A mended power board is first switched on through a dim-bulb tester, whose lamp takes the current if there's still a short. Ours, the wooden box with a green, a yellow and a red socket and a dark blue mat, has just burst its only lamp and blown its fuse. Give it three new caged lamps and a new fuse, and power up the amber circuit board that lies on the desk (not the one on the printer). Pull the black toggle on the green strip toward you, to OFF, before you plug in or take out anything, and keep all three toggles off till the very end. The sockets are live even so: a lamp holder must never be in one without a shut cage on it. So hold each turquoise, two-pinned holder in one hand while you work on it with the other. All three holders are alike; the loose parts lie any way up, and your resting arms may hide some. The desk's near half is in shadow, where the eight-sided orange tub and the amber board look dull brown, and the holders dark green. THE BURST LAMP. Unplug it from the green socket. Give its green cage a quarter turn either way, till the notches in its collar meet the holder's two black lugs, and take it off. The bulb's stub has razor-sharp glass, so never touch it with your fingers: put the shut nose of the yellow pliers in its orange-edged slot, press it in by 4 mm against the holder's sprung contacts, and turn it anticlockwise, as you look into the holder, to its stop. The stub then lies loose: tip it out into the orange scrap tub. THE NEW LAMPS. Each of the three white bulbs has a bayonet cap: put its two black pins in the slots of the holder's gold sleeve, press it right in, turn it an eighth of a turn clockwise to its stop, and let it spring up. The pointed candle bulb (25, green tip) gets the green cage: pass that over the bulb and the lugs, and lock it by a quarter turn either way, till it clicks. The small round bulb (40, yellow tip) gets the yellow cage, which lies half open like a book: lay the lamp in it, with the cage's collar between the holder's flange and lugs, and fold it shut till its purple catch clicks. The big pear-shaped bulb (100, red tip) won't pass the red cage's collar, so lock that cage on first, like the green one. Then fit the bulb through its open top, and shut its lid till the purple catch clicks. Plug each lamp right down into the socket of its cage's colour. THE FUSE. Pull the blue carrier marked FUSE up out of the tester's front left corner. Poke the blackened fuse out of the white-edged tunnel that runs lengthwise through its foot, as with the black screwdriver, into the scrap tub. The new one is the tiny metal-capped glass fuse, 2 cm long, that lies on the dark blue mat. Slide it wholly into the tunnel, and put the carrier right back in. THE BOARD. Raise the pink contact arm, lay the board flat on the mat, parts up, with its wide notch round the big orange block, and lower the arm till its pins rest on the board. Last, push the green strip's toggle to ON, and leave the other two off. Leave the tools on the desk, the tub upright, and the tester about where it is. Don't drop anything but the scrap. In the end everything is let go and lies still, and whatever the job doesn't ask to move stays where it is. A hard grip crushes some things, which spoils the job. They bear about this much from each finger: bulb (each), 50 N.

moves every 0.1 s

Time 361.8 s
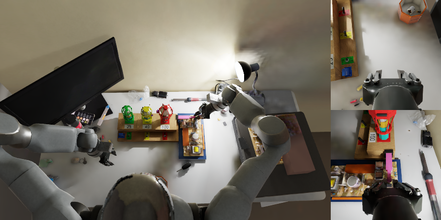C563 R547819395450587500501500600016e602703323 L442814333526596499484503401047e376665312

R496505501
R496502501
R496502501
R496502501
R496502501
R496502501
R496502501
R496502501
R496502501
R496502501500500500519
R496502501500500500519
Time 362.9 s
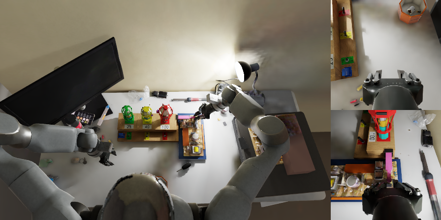C563 R547819395450587500501500600022e602704323 L442814333526596499484503401047e376665312

R496502500500500500517
R498500500500500500506
hold
hold
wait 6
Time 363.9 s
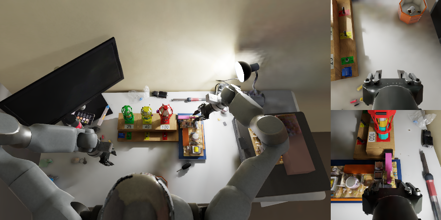C563 R547820395450587500501500600033e602704323 L442814333526596499484503401047e377666312

R503494500 L506499513502498501460
R507487500 L513497527505496502460
R511483501 L517496535506496502464
R512483501 L516496534506495502484
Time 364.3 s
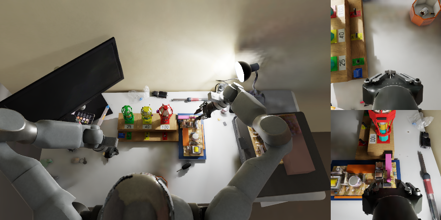C563 R549815395450587500501500600033e603702322 L447813343524597506490509401002e380666316

R511484500 L516497535506495502500e510507512
R510485501 L516497531506495502500
R508490501 L510498521504497501500
R504496500 L508498516503498501500
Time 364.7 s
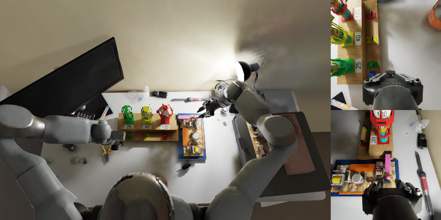C563 R552810396450587500501500600033e605699321 L452812353521597514495515401000e384668320

R502500499 L507499516502497501500e515495510
L509498516503498501500e517493511
R502500500 L505498514503499501500
R502500500 L503499511502498501500
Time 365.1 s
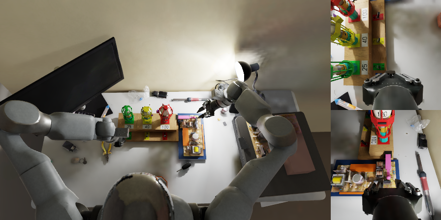C563 R552810395450587500501500600033e605699320 L455811358519597518498518402000e389666323

L503499510
L504499507e514492506
L503499506501499500500e516490506
L501499507
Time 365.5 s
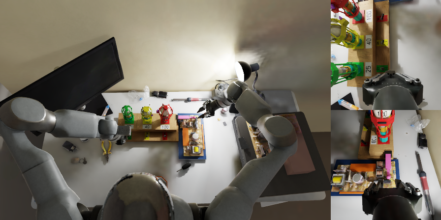C563 R552810395450587500501500600033e605699320 L457811361519596519499519402000e393665325

L501500506501499501500
L502500506
L502500504e509495503
Le507495502
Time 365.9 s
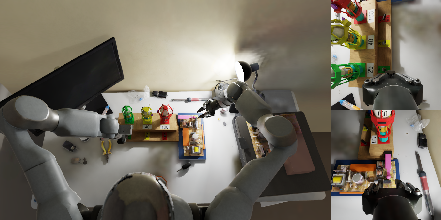C563 R552810395450587500501500600033e605699320 L458811363518596520500520402000e395664326

L498500501
L498500501
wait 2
L499506502501500500500
L499512503
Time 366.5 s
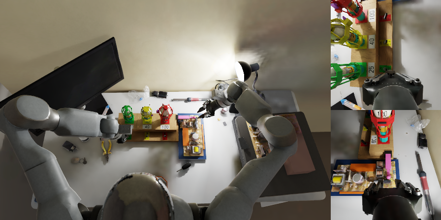C563 R552810395450587500501500600033e605699320 L457812364518596521500521402000e396664326

L498516501
L498516502501500501500
L499514501e510506508
L500512498e510504507
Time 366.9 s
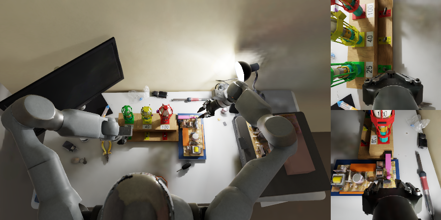C563 R552810395450587500501500600033e605699320 L457817364518596522500522403000e398668329

L500506503
L500502508
L500500510
L500500510
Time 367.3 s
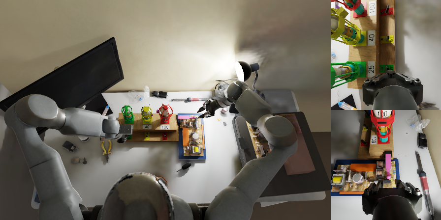C563 R552810395450587500501500600033e605699320 L456818367517596522500522402000e400668330

L501500506
L501500506
L502500506
L502500508
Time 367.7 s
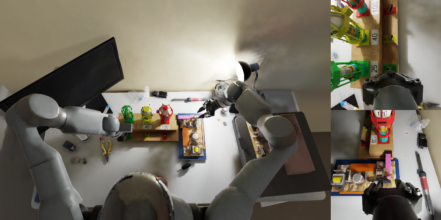C563 R552810395450587500501500600033e605699320 L456818370517596522500522402000e400668330

L502500507
L502500507
L502500507
L502500506
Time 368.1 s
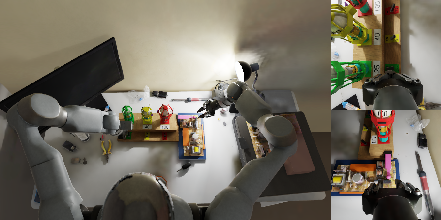C563 R552810395450587500501500600033e605699320 L456818371517596521500521402000e401668330

L502500504
L502500504
L502500504
L502499505
L502499505
L501499504
L501499504
L501499505
L501498498
L502497491
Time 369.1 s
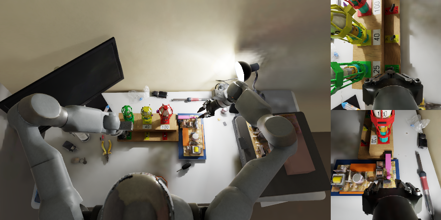C563 R552810395450587500501500600033e605699320 L456818371517596522500522402000e401667330

L501483488
L500471485
L489461489499501500540
L477460488499501500540
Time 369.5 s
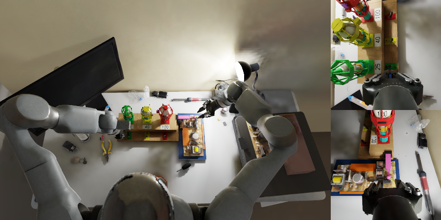C563 R552810395450587500501500600033e605699320 L454806368517596522499523403018e396659323

L469459490499500500540
L468460489499500499533
L467460491499500499520e471476457
L467460491499499500511
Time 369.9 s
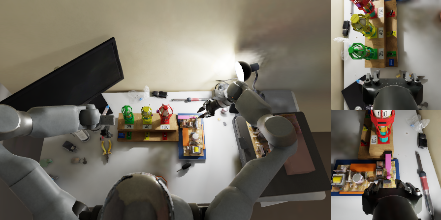C563 R552810395450587500501500600033e605699320 L440789366518596522499523403059e386648309

L482476494
L496493495
L501502493
L500502495
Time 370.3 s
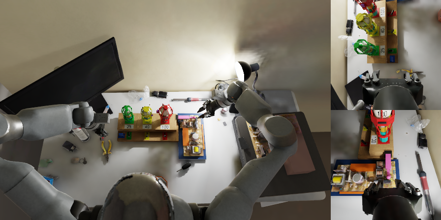C563 R552810395450587500501500600033e605699320 L437785366518596522500523403060e383645303

L500502496
L500502496
L501501497
L500501497
L500500498
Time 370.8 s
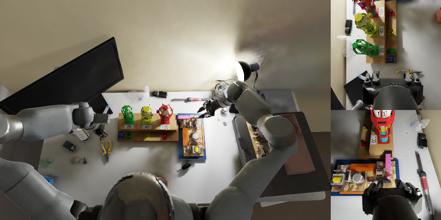C563 R552810395450587500501500600033e605699320 L437785365518596522499522402060e383645303

hold
hold
hold
hold
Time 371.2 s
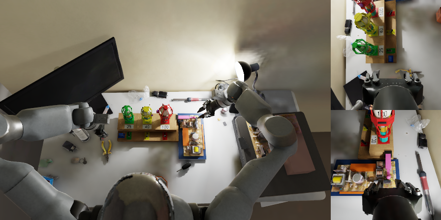C563 R552810395450587500501500600033e605699320 L437785365518596522499522402060e383645303

hold
hold
hold
hold
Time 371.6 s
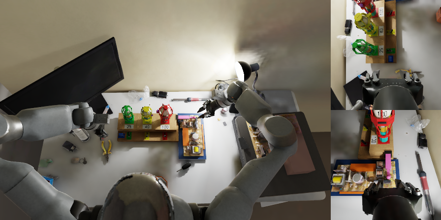C563 R552810395450587500501500600033e605699320 L437785365518596522499522402060e383645303

hold
hold
hold
hold
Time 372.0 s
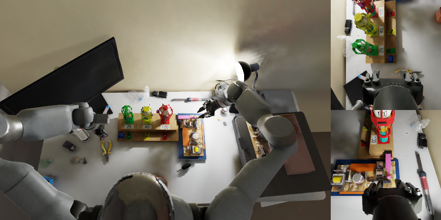C563 R552810395450587500501500600033e605699320 L437785365518596522499522402060e383645303

done
